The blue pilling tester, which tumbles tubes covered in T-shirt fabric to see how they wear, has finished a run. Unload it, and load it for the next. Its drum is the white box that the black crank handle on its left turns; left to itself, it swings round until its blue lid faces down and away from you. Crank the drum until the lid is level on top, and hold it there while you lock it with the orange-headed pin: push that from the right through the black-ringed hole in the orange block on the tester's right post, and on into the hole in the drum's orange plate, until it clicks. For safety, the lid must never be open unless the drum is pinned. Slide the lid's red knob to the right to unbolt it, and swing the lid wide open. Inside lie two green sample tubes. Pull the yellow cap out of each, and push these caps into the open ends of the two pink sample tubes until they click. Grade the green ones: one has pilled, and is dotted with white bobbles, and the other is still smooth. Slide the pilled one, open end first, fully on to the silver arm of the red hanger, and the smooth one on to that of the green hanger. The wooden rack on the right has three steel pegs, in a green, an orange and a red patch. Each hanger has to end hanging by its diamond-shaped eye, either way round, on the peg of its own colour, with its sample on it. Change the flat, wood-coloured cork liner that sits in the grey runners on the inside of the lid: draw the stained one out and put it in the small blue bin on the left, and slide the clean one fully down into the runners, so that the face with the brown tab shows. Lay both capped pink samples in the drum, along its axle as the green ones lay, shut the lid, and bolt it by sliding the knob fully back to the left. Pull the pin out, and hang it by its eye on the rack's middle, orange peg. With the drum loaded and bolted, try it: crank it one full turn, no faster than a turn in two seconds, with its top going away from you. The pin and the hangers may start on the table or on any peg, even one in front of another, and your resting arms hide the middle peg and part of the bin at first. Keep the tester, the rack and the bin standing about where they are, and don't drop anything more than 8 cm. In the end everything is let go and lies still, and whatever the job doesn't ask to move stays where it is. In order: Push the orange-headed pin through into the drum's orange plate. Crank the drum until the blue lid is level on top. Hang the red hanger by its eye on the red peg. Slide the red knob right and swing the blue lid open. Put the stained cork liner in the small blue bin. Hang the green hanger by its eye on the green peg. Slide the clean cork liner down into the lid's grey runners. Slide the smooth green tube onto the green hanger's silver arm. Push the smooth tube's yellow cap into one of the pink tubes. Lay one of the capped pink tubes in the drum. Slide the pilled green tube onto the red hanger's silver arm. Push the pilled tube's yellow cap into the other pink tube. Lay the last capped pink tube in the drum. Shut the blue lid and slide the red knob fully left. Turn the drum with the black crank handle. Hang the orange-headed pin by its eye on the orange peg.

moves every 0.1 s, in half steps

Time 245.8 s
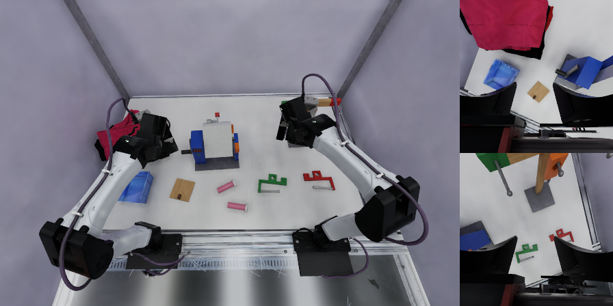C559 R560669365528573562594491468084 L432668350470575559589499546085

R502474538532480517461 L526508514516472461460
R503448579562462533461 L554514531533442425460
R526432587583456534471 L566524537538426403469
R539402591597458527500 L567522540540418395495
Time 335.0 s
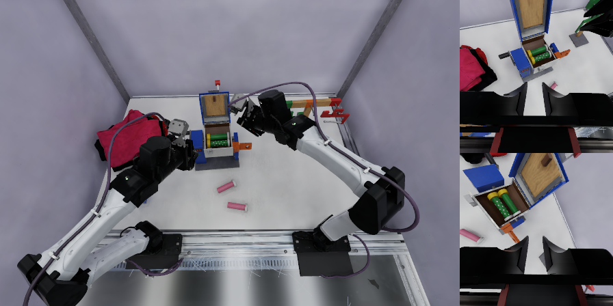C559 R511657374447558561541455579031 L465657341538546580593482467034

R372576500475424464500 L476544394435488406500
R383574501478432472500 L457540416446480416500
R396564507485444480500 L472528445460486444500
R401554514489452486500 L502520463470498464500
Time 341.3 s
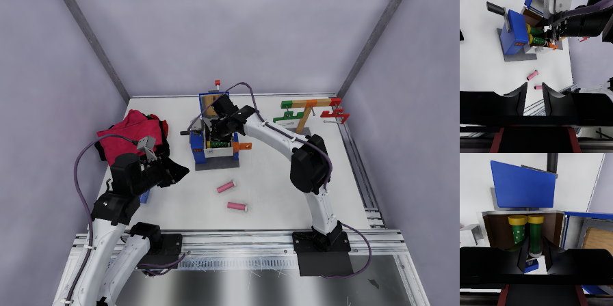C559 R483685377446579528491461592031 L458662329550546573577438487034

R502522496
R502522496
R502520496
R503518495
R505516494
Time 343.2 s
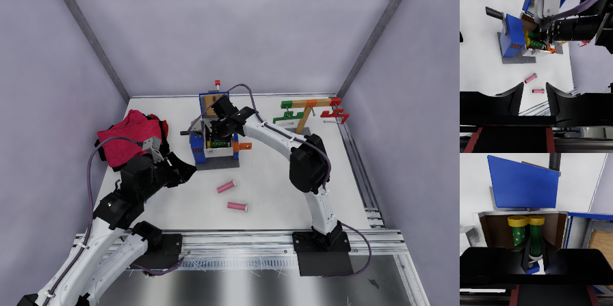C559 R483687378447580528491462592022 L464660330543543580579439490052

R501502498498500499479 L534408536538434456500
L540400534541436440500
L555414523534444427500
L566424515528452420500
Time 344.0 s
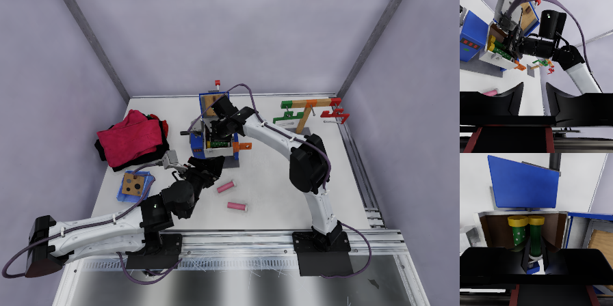C559 R483687378447580528491462592022 L488650332528510596551414494052

R501446498507500508490 L499486550502486481500
R501436498509500509490 L495480531502492486500
R504406495514500513490 L503476508504500486500
R505376494518500517490 L504480502502502490500
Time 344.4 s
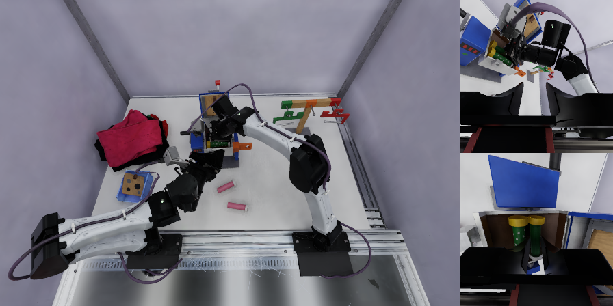C559 R484686377447580527491462592022 L487650337523508597548412497052

R508346484519502526490 L502484501502502492500
R507322479519502535490 L502490501501502494500
R514322432482510553490 L499490502
R522330387445516571490 L499492502
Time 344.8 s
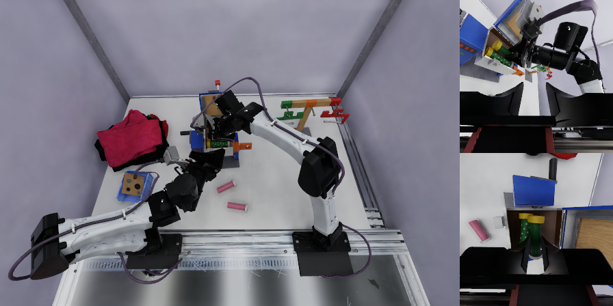C559 R486675369440577522496470595022 L488649337524508597546411496052

R533346361420520578490 L497492501
R538360355410520575490 L498494499
R539374377423518566490 L498494499
R545388393437516559490 L499496502
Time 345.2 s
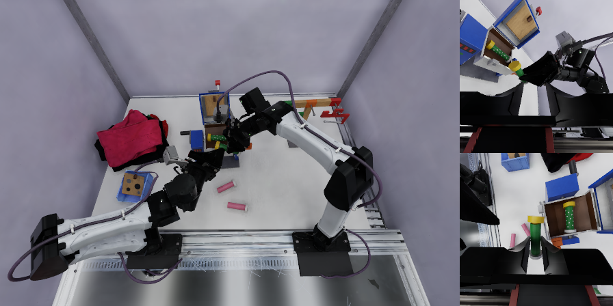C559 R496666348425566498513518597022 L487648337524507597545411496052

R527404433466508546490
R506412468492504536490
R484416497513498530490
R481428507519498526490
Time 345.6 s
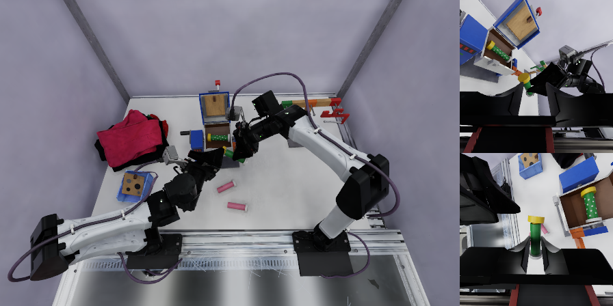C559 R500662340420559490516537591022 L487648337524507597545411496052

R484432510522498523490
R483434512525498523490
R485438513526498521490
R486446516525498518490
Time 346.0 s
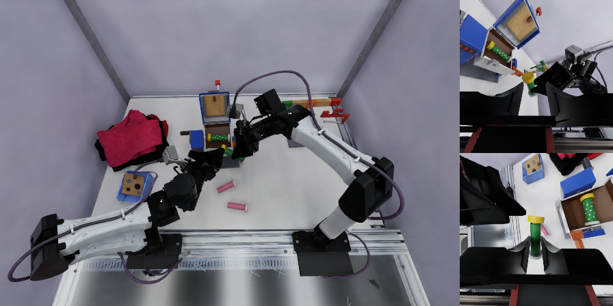C559 R499657340417555492514535593022 L487648337524507597545411496052

R488462516520498514490
R488482516514500509490
R491496515507500503490
R495502511
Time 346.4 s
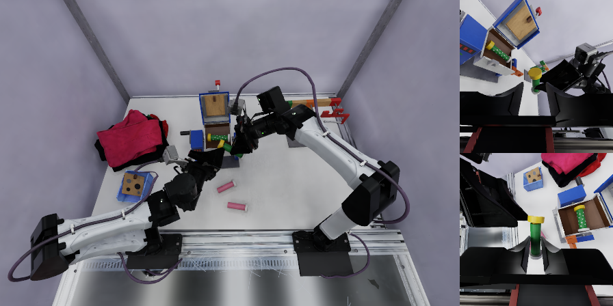C559 R498653341414550495512530595022 L487648338524507597545411496052

R499506506
R500506504
R500506504
R500506504
R500506504
R501506503
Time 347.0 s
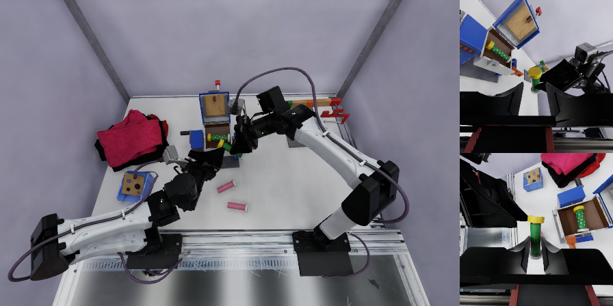C559 R497654342414550495512530595022 L487648338524507597545411496052

R501504503
hold
hold
hold
hold
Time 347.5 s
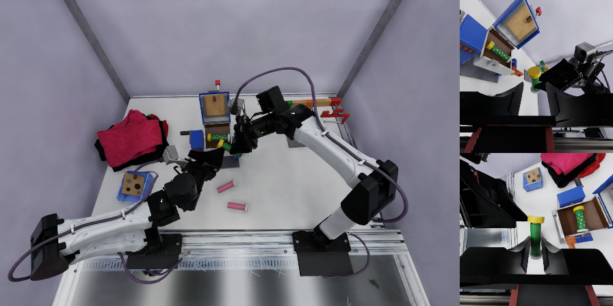C559 R497654342414550495512529595022 L487648338524507597545411496052

hold
hold
L509496515501502498500
L515492529503504495500
L518490537503506493500
